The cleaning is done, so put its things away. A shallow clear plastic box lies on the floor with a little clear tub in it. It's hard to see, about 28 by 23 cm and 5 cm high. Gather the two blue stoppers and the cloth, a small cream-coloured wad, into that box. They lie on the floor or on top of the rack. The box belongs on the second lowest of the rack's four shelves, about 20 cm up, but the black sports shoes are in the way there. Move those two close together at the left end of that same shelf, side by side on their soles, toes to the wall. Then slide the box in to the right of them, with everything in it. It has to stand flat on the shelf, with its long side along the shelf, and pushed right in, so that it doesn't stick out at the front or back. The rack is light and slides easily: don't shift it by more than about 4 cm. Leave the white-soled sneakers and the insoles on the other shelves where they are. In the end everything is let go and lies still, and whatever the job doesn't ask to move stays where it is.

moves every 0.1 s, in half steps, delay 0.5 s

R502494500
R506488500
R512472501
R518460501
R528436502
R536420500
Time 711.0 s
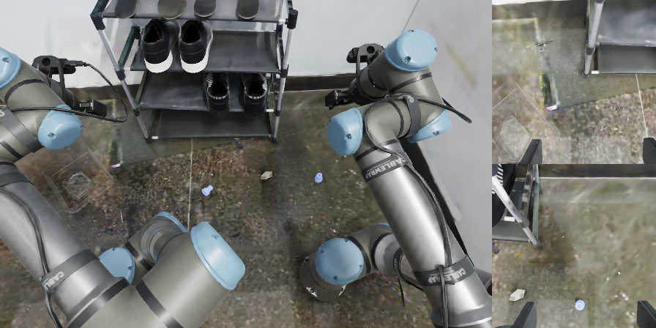C557 R575651395498588547600499506088 L392650387496588547600502504088

R540408501
R540406501
R526440502
R512472501
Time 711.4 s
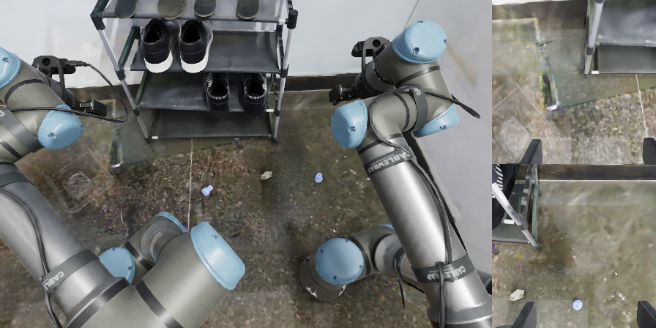C557 R578644395498588547600499506088 L392650387496588547600502504088

hold
hold
hold
L504502504
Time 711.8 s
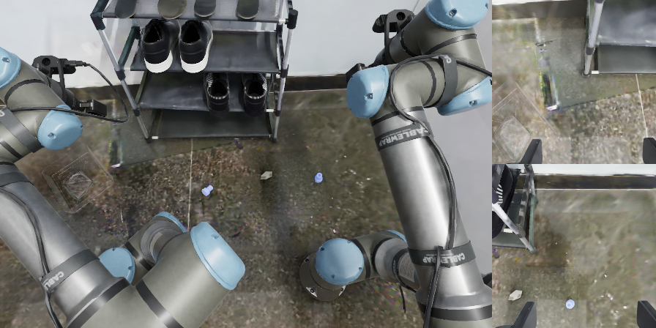C557 R585628396498588547600499506088 L392650387496588547600502504088

L515504515498504498500
L534510530494508494500
L555518546493512491500
L578524557489516491500
L602532567487520491500
L626538572485522491500
L650548572482524493500
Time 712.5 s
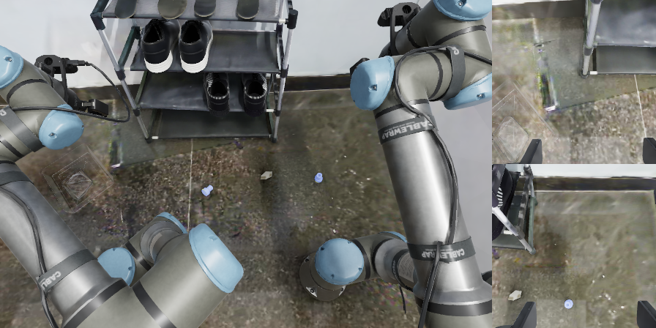C557 R585628396498588547600499506088 L394651390499589546600500502088

L672556565482524495500
L693564555480526497500
L708572538480524499500
L717576518480526503500
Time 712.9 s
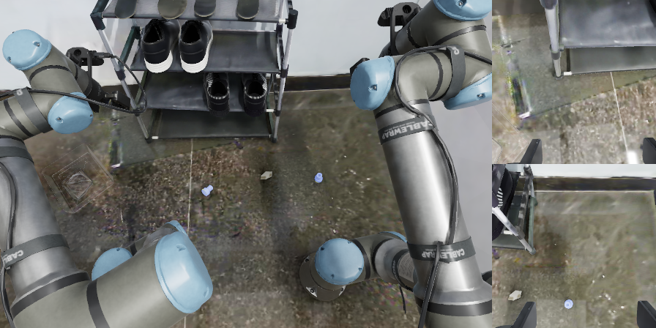C557 R585628396498588547600499506088 L412656401509592539599494491088

L719578498484524505500
L712578480486522507500
L697576465488520507500
L673570453489518507500
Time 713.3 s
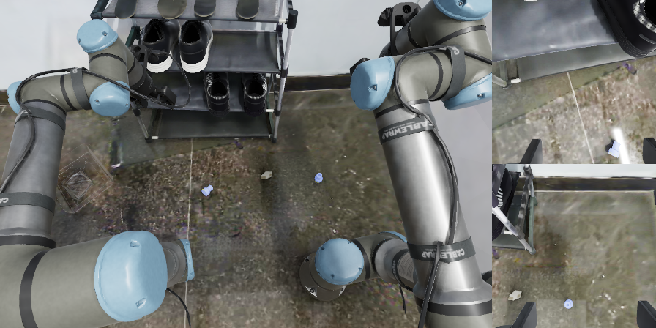C557 R585628396498588547600499506088 L445668411517595525597489476088

L643558453494516506500
L607544459496512506500
L566528474498506504500
L529512488
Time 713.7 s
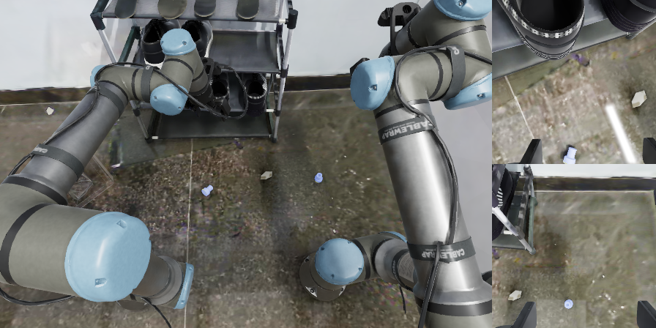C557 R585628396498588547600499506088 L484682409516598513593490464088

L506502498
hold
hold
hold
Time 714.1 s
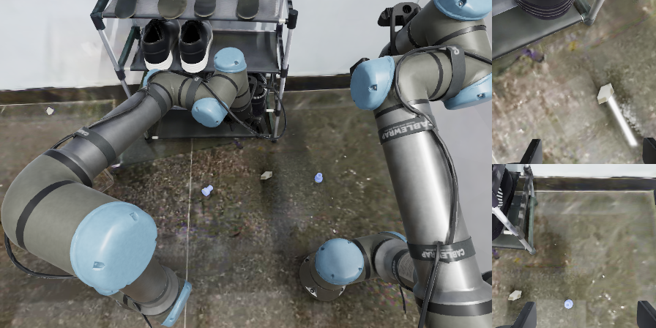C557 R585628396498588547600499506088 L505691401513599508590491457088

L514504505500502500500
L555520514498506502500
L613548521496512506500
L671580521493516510500
L708612508493518512500
L730638483493520514500
L727656457493520514500
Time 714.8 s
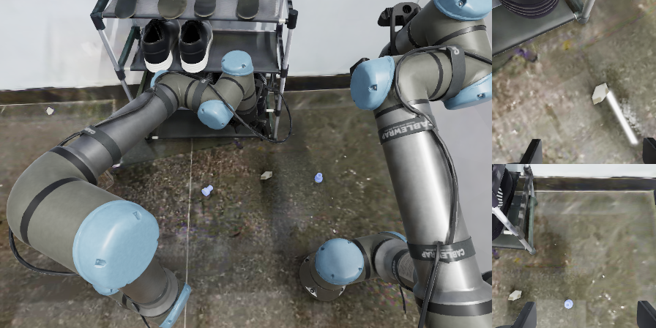C557 R585628396498588547600499506088 L509692401513599508589492456088

L704656439495518512500
L660638436497514510500
L601594451500510506500
L546544475500504504500
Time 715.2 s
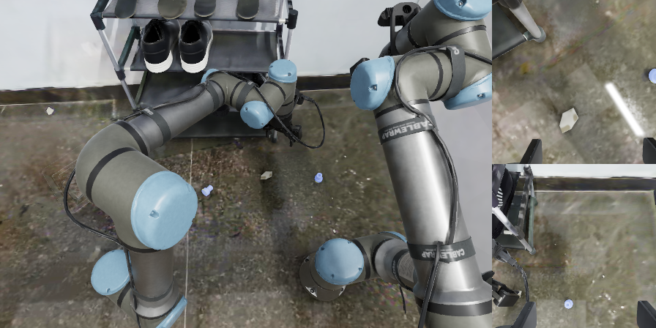C557 R585628396498588547600499506088 L538707404508600503585495448088

L511512493
hold
hold
hold
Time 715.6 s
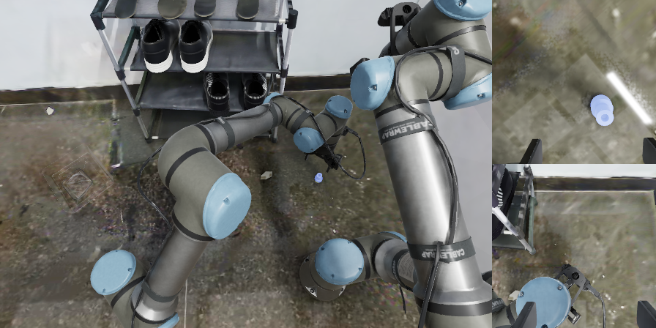C557 R585628396498588547600499506088 L575735393500600500579500439088

hold
hold
hold
hold
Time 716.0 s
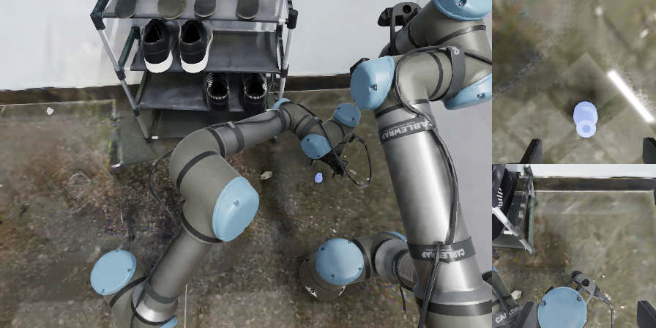C557 R585628396498588547600499506088 L576736392500600500579500438088

L500512504500500500465
L498524506500500500465
L498522506500500500465
L498524504500500500480
L500526502500500500495
L500534502
L500534502
L500526502
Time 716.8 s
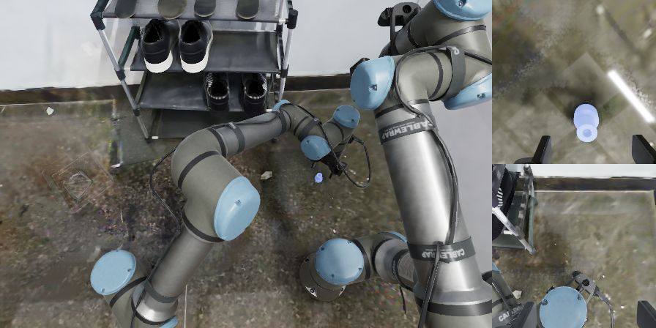C557 R585628396498588547600499506088 L576739393500600500579500438058

L498518502
L498510500
L498506500500500500460
L500504500500500500460
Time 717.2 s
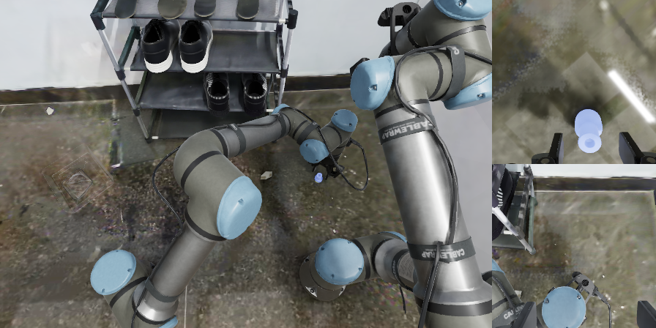C557 R585628396498588547600499506088 L576744393500600500579500438053

L500502502500500500460
L500502502500500500461
L500500502500500500476
L500500500500500500478
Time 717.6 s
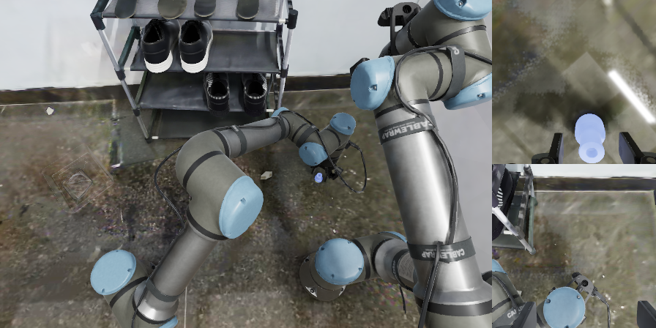C557 R585628396498588547600499506088 L576746393500600500579500438053

L500488500500500500478
L500478500500500500478
L494444500
L488416499
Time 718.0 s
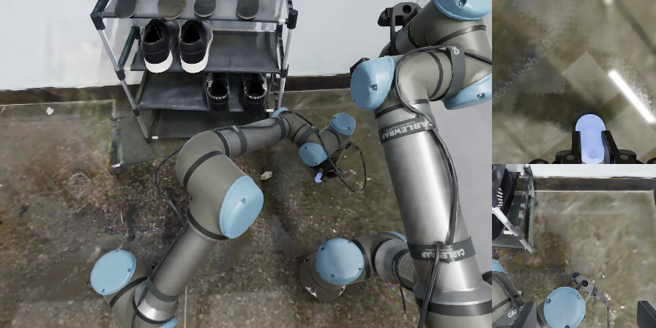C557 R585628396498588547600499506088 L576747393500600500579500438022

L452404491500490498490
L421410485500480498490
L393418479500474500490
L393420479502474500490
L389424477500474500490
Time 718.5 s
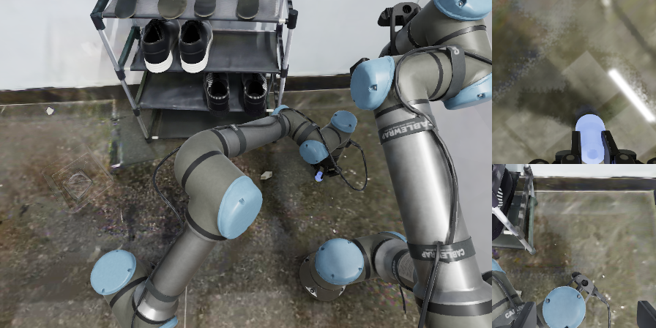C557 R585628396498588547600499506088 L575742393499600499579500438022

L389424477500474500490
L391424477500476500490
L391424477502476500490
L389424477502474498490
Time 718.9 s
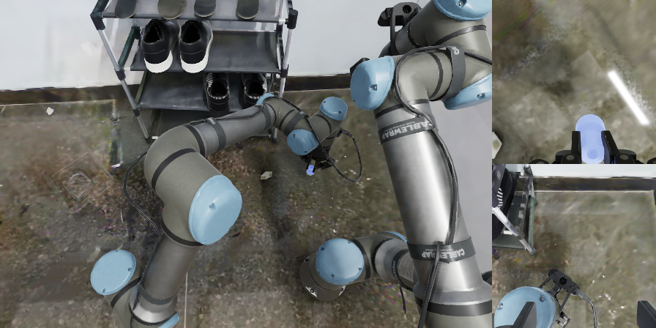C557 R585628396498588547600499506088 L561726390500600499585500448022

L389424477500474500490
L389426477500474500490
L391426477500476500490
L389426477500474498490
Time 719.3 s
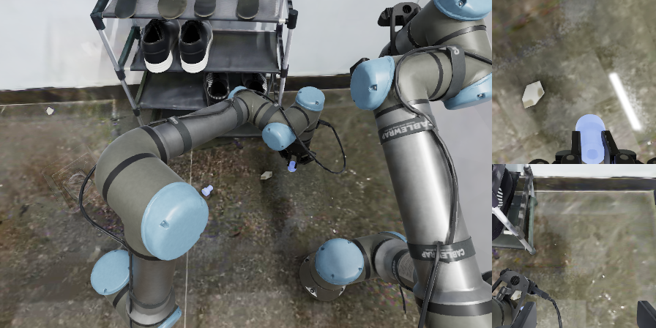C557 R585628396498588547600499506088 L539711385499600500593500464022

L391426477500474500490
L389426475500474500490
L389426475500476500490
L389426475500476500490
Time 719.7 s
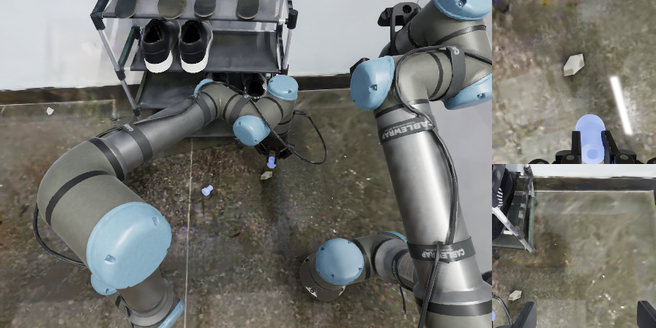C557 R585628396498588547600499506088 L519698381500600500598500479022

L391428477500474500490
L391428477500474500490
L389426477500474500490
L391426475500476500490
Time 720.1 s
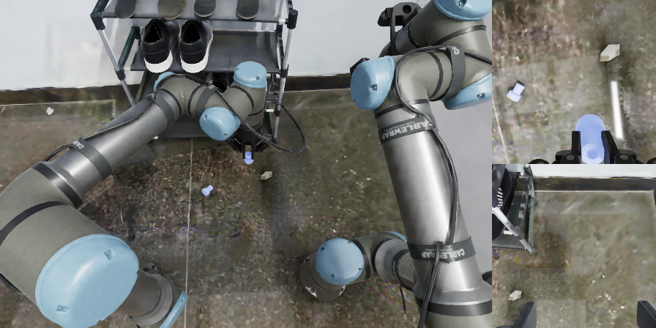C557 R585628396498588547600499506088 L501686378500600500600500493022

L391424477502474500490
L389426477502474500490
L389426477502474500490
L389426477500476500490
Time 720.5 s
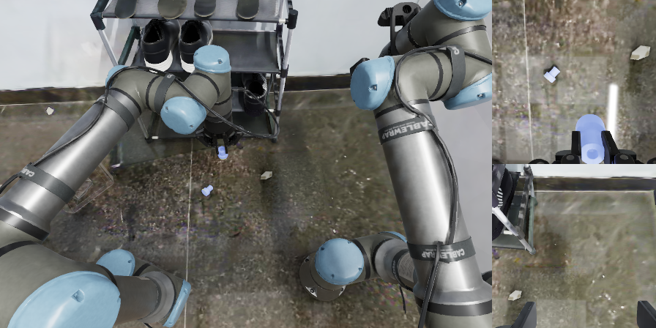C557 R585628396498588547600499506088 L481673373500600499600500509022

L391426477500476500490
L391426477500476500490
L391426475502474500490
L431452483502484500490
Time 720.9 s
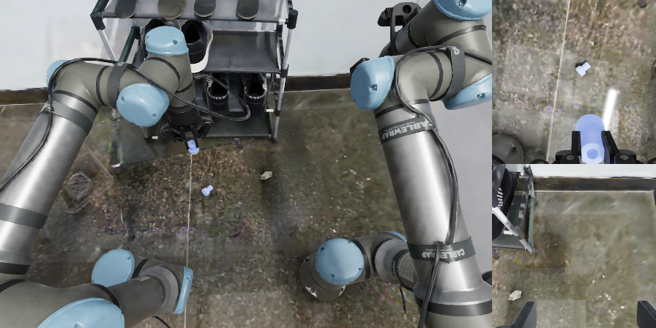C557 R585628396498588547600499506088 L462660369500600500597500525022

L470478492502492500490
hold
hold
L491504513
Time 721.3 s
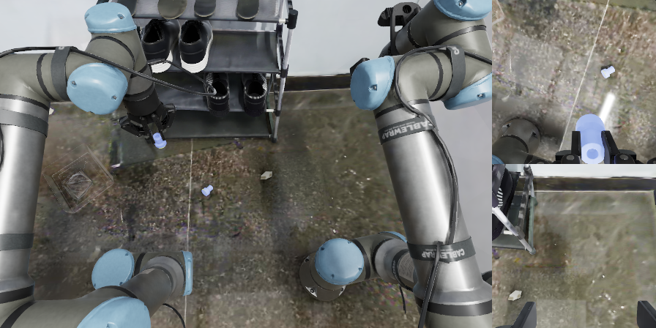C557 R585628396498588547600499506088 L439645365500600499591500542022

L469520552
L431546604
L384574651
L336604674
L288634679
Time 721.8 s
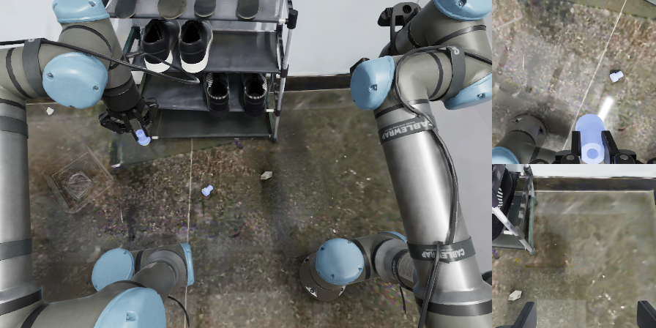C557 R585628396498588547600499506088 L435643364500600500589500545022

L350596610
L326612593
L286638580
L307626568
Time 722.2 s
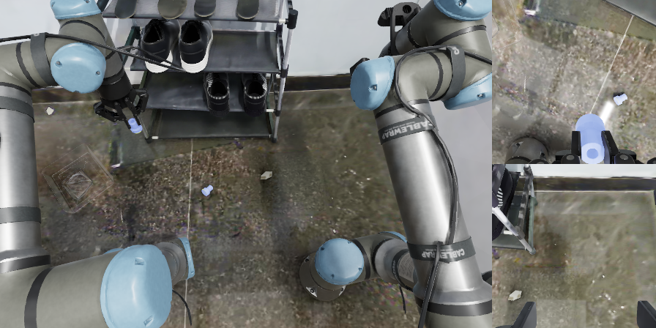C557 R585628396498588547600499506088 L417654388500600501589500545022

L305632535
L289652510
L311638506
L333630481
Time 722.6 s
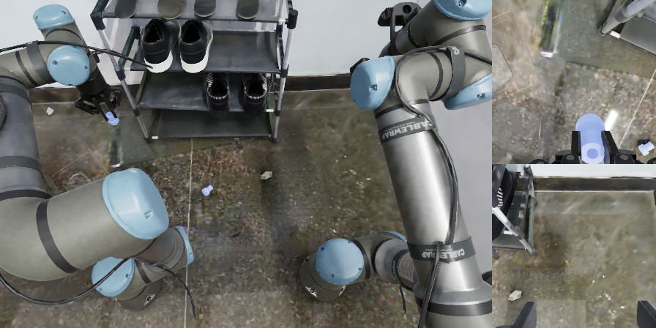C557 R585628396498588547600499506088 L382677409500600501589500545022

L336634461
L302668439
L358628441
L415580458
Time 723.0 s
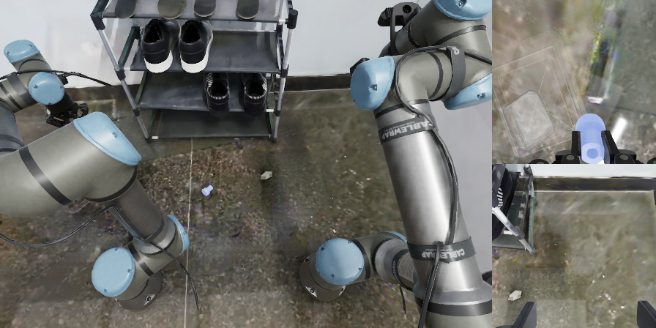C557 R585628396498588547600499506088 L349699414500600500589500545022

L463536480
L492510495
hold
hold
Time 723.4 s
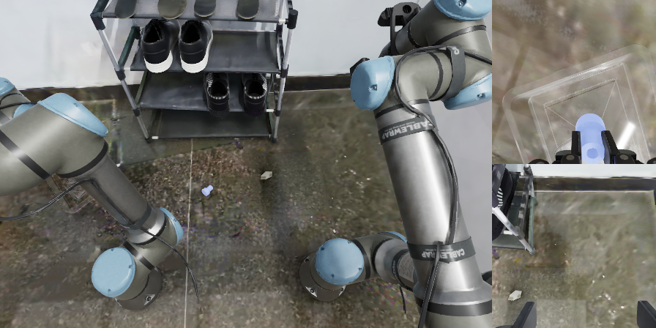C557 R585628396498588547600499506088 L319724407500600500589500545022

hold
L500512496
L501522492
L501524490
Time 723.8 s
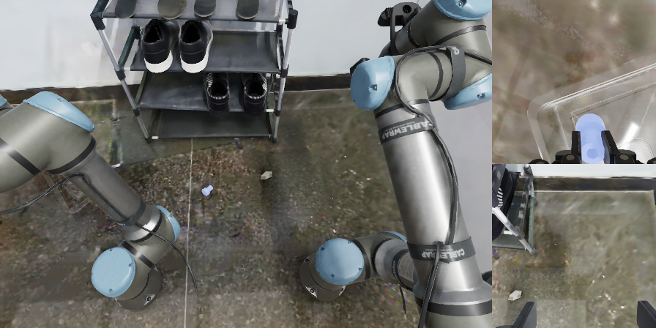C557 R585628396498588547600499506088 L311731403500600500589500545022

L500524494
L500528498
L500534500
L500534500
L500532500
L500532500
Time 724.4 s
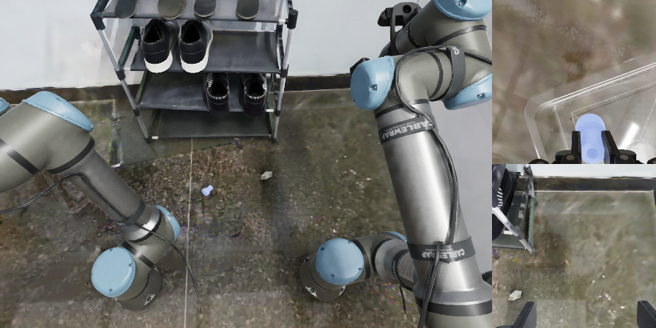C557 R585628396498588547600499506088 L312735402500600500589500545022

L500520500
L500512500
L500506500
L500506500500500500514
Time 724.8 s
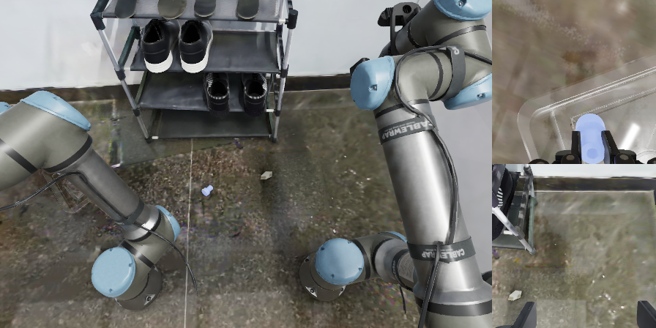C557 R585628396498588547600499506088 L312741402500600500589500545022

L500504500500500500513
L500492500500500500513
L500484500500500500509
L500458500
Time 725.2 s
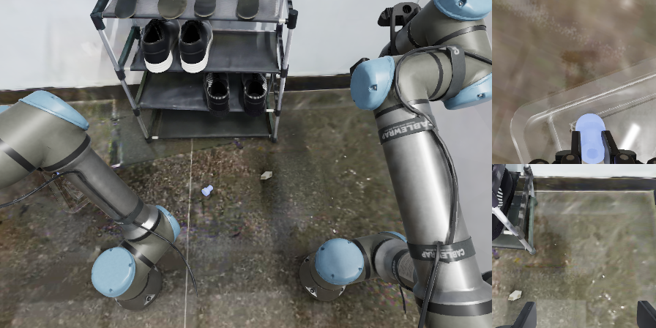C557 R585628396498588547600499506088 L312744402500600500589500545022

L498436502
L516412505
L536402508
L567408514
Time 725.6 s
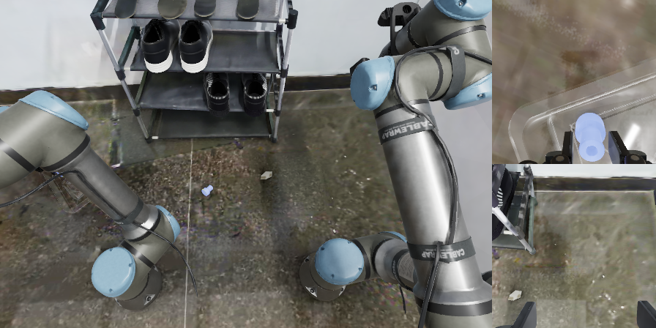C557 R585628396498588547600499506088 L312744402500600500589500545035

L583420519
L561454514
L526480506
hold
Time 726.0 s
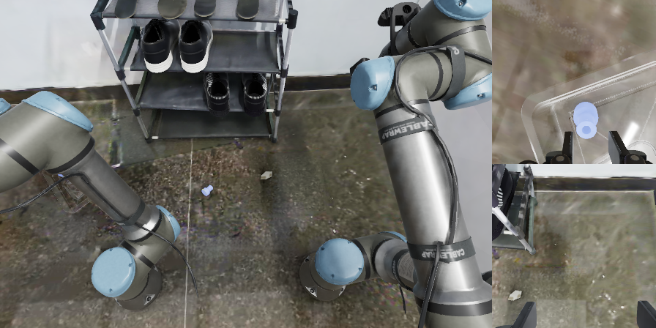C557 R585628396498588547600499506088 L313733402500600500589500545035

hold
hold
L514500505500504500500
L559504524502514500500
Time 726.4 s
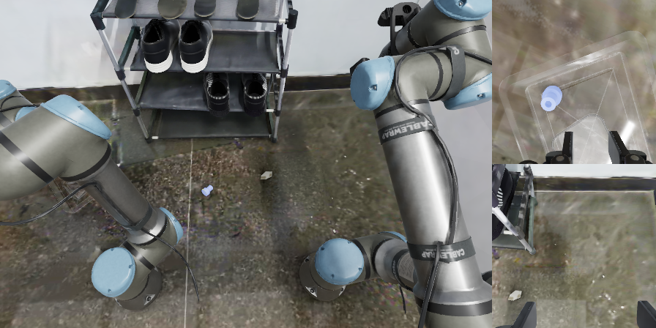C557 R585628396498588547600499506088 L325721405500600500589500545035

L623508544508526501500
L689514558514540503500
L741518554518550503500
L784524537518560503500
L812528504520566499500
L705518491514544499500
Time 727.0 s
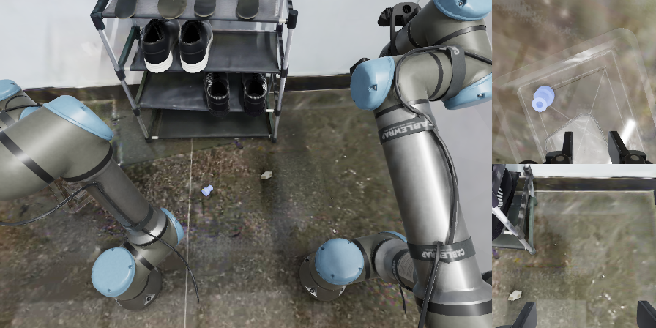C557 R585628396498588547600499506088 L331721407500600501592500540035

L705520465514544499500
L722524438516550499500
L700522441514546499500
L677520423514544497500
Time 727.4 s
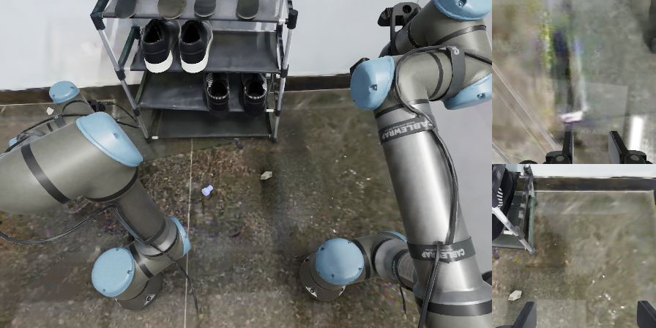C557 R585628396498588547600499506088 L383726415501599513600498504035

L675524401514546495500
L718534358516560493500
L667528369514550495500
L617520391512538497500
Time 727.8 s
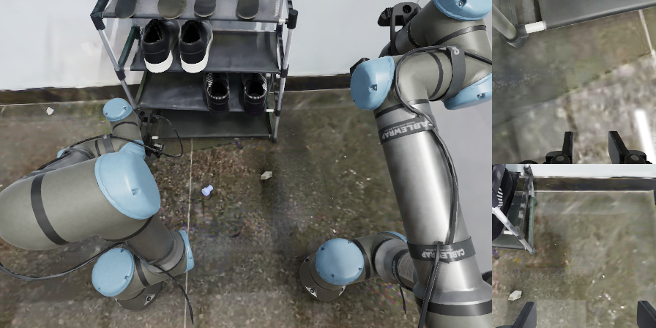C557 R585628396498588547600499506088 L417730407506598520597498477035

L571512428508524497500
L530504468504510498500
L509500493
hold
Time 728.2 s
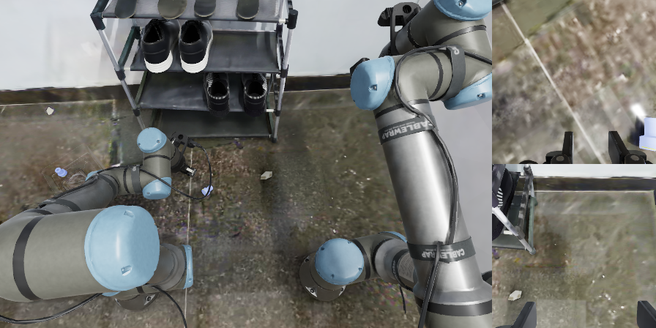C557 R585628396498588547600499506088 L453736385518595525584499446035

hold
hold
L500510506500500500527
L501522510500500500527
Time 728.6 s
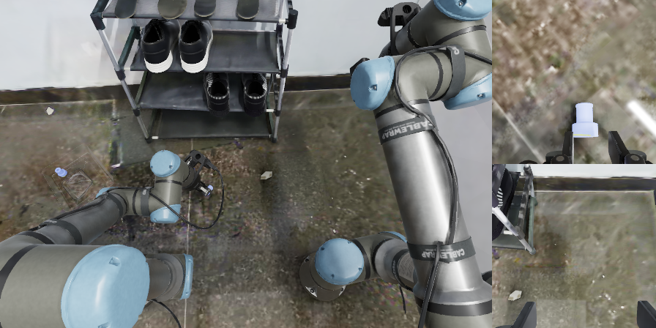C557 R585628396498588547600499506088 L462737376521594527578500437035

L501526512500500500527
L503526508500500500516
L504528506
L506532504
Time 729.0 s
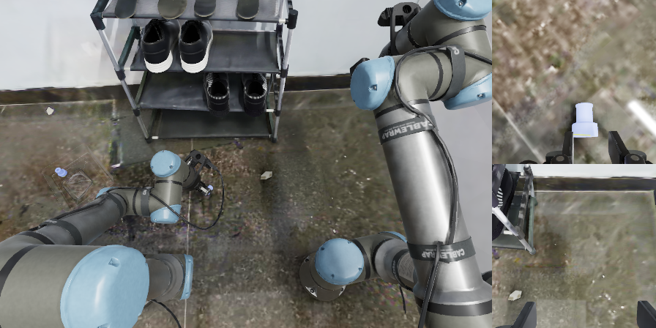C557 R585628396498588547600499506088 L462737376521594527578500438035

L506534506
L506532506
L504522504
L502512500
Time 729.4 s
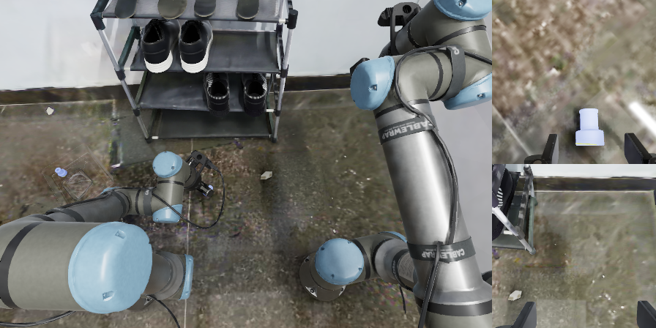C557 R585628396498588547600499506088 L462742379521594527578500437062

L502506500
L502506500500500500460
L500504500498500500460
L500502500500500500460
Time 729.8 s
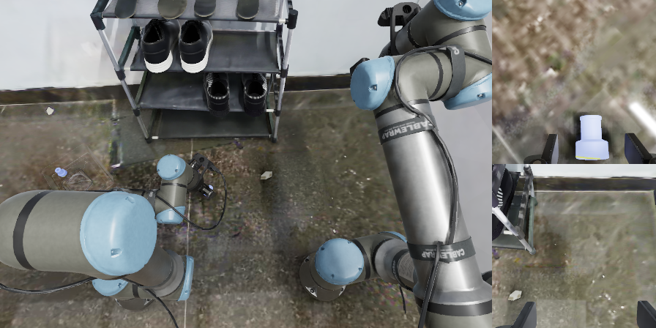C557 R585628396498588547600499506088 L463748380521594527578500437062

L500502500500500500460
L500500500500500500467
L500502498498500500470
L498494498500500500470
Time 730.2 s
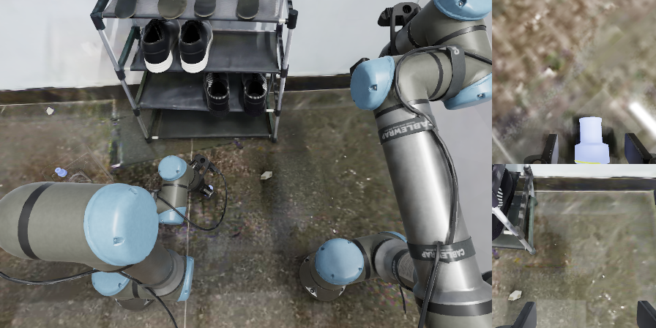C557 R585628396498588547600499506088 L464748380521594527578500437055

L498486496500500500470
L494466494
L493452491
L470430494
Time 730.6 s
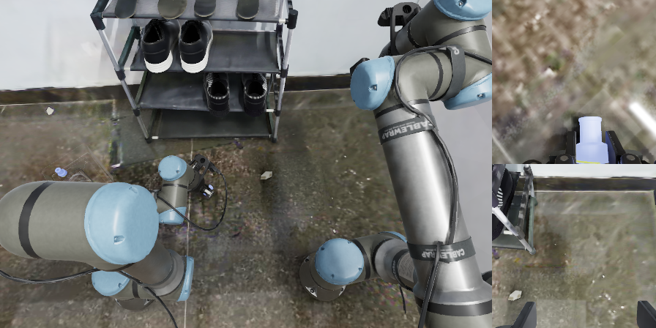C557 R585628396498588547600499506088 L464748380521594526578500437030

L450422497
L425424507
L417434513
L443460510
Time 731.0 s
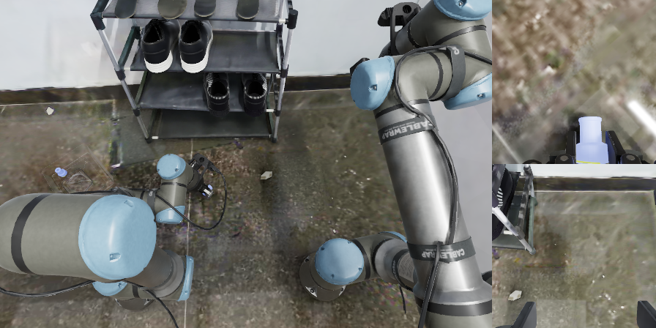C557 R585628396498588547600499506088 L463745379521594526578500437030

L476482504
hold
hold
L487498515500494500490
